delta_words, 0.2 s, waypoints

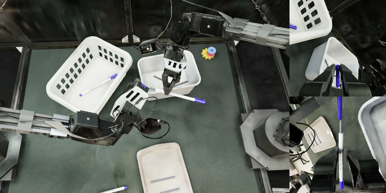R 74 643 297, -24 82 -53, 24 58 78, 7. L -19 633 319, 28 50 82, 56 -78 28, 7. Camera 796, 1 92 40, 100 -1 0

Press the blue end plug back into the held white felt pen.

R right 0 close 7 L right 7 up 7 away 2 cw 1 tipleft 1 close 7
